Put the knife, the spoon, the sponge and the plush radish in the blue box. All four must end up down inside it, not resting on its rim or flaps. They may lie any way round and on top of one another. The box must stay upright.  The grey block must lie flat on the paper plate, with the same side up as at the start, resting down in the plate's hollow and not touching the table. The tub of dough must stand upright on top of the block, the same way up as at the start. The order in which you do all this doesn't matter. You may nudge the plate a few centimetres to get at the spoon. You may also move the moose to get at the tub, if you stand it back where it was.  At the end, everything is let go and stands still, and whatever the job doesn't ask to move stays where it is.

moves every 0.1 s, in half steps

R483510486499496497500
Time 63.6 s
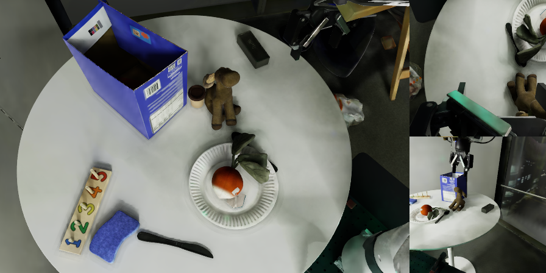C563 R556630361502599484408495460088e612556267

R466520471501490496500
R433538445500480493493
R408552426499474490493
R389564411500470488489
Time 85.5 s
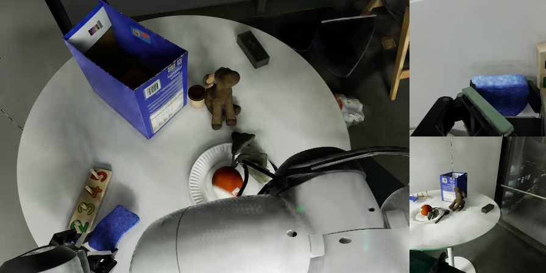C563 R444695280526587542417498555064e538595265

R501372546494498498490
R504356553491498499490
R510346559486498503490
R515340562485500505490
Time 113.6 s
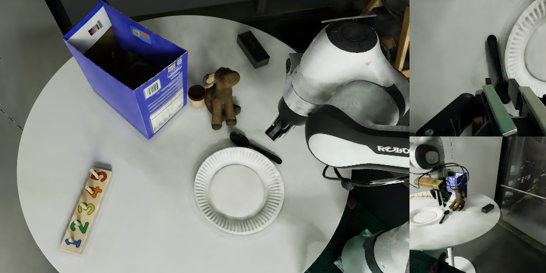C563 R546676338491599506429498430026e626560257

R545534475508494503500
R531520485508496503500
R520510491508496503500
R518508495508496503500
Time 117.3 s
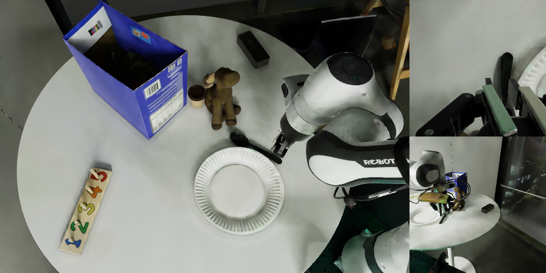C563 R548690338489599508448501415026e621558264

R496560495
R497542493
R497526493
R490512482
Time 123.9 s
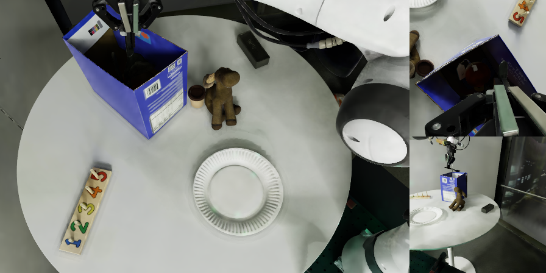C563 R463629367489597479405483475005e563581308

R494496491
R496500495
R499504497
hold
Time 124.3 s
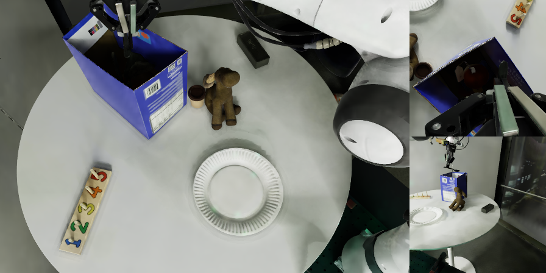C563 R462628366488597478404483476005e562581308

hold
hold
hold
hold
hold
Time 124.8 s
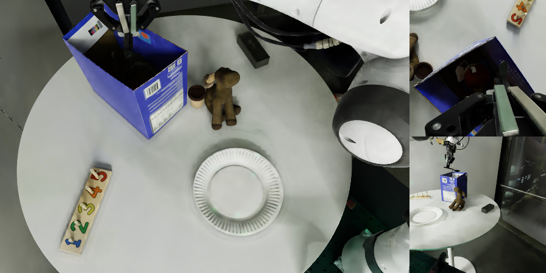C563 R462629366489597478404483477004e562581308

hold
R487502506500500507496
R471506515500500514496
R449518527498500525496
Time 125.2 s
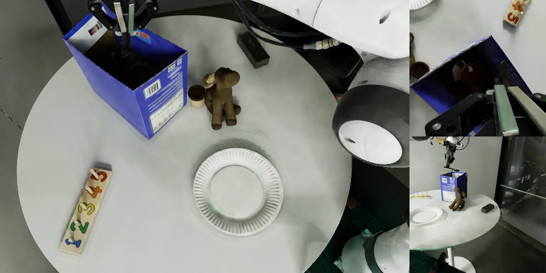C563 R460628367485596478405480477004e562582308

R436530537496500531496
R440558537494498527496
R452578533493496522496
R471594519492494509496
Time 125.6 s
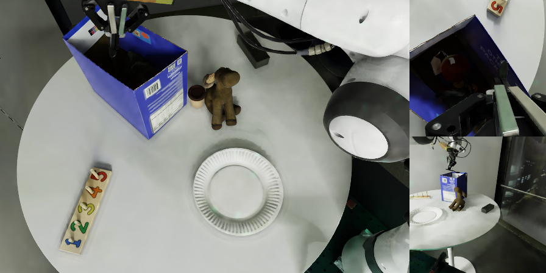C563 R453634371475594476407469479004e561584310

R486600507490494501496
R496602499490494493496
R501600496491494492496
R503600495489494491496
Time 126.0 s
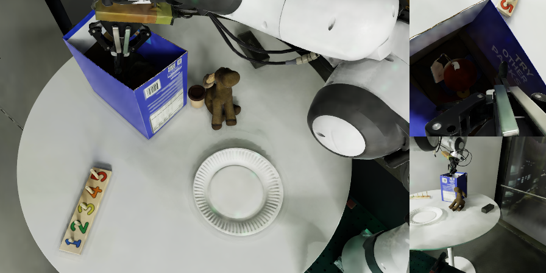C563 R452649371478593471406472479004e558589313

R508600495490494489496
R508596495490492489496
R509590497490492489496
R508574498492492490496
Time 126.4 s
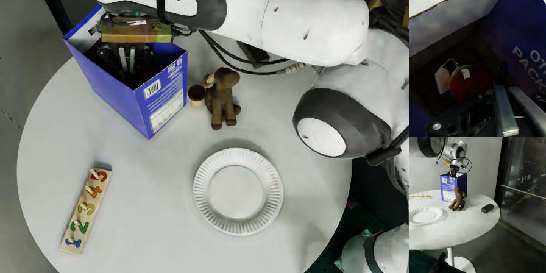C563 R453666369485592464405477479004e554595316

R506558502495492492496
R504534505498494496496
R503516507499494497496
R503502507501494498516
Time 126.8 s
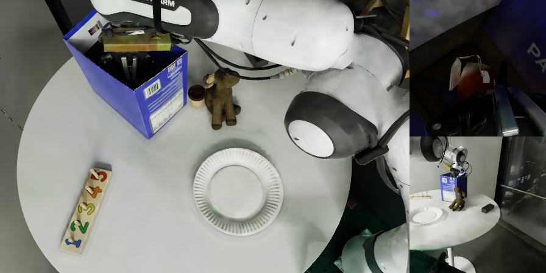C563 R454672369488592462405479479005e553599317

R503498507501494498516
R503498509503496499515
R502500508503496499506
R502502508
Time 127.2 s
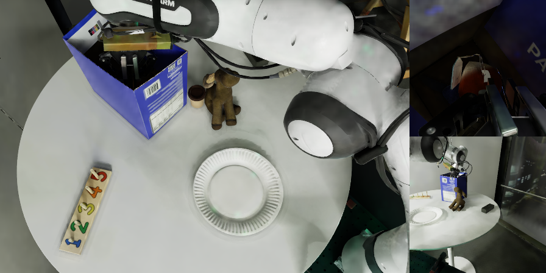C563 R454672369489592463405480478020e553599318

R501502506
hold
hold
hold
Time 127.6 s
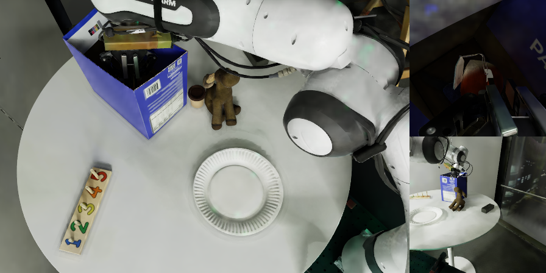C563 R454672370489592463405480477020e553600318

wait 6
R497476501502500504500
R496452502505502508500
R491412503508504513500
R488380504510504518500
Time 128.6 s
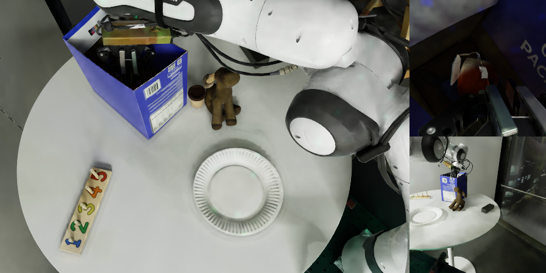C563 R453666371486593465406477476020e554598318

R487358506512506522500
R486352503512508525500
R502356511514508523500
R518362516513508520500
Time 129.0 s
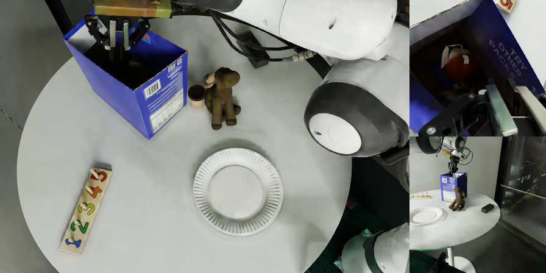C563 R451644374477594473408470475020e558590315

R563388536510504511508
R601412554511500502508
R636456569510496495512
R657490578512494489506
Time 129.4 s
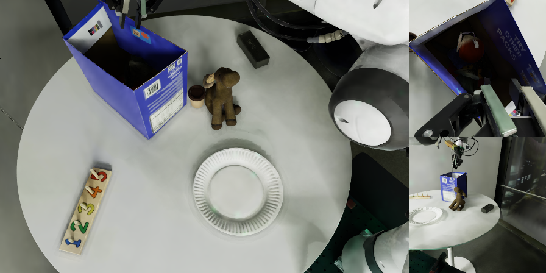C563 R463630383475595480409470473032e565583314

R659528575511494486510
R656554568511494486506
R651576562511492486509
R644586560512492489506
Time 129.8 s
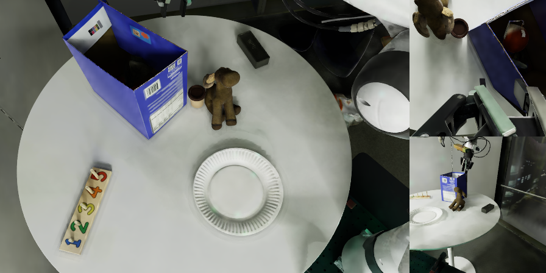C563 R485637397483597484408479468043e572579314

R639596557512494489509
R636600555514494490505
R634602554513494492509
R632604550513494492505
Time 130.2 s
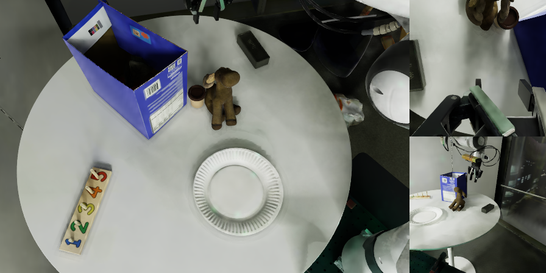C563 R504653408490599489408487463053e576577315

R632604550513494492509
R631604552513494492505
R622598548513494492509
R613592547513494492500
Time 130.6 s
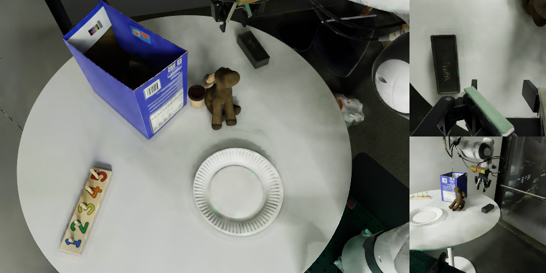C563 R523668418496600494409494460062e579577317

R597582542512494493506
R582574539510496495500
R563558531509496497500
R550546525507498497500
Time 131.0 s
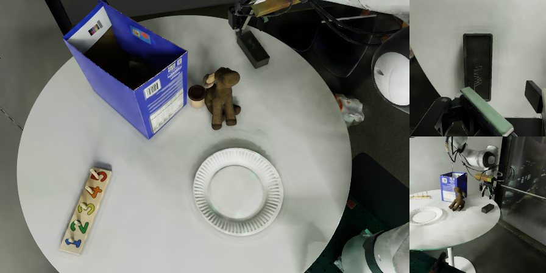C563 R535679423500600497410499457067e581578319

R531528515506498499500
R519514508
R511506505
R508504503
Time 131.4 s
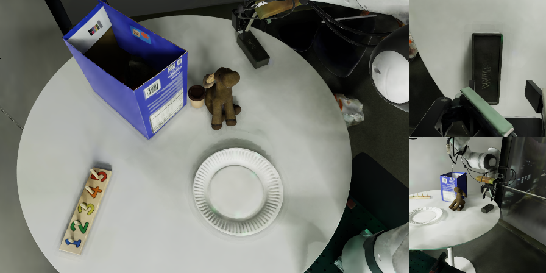C563 R537681425501600497410499457067e581579320

R508504503
R509504501
R510504499
R507500497
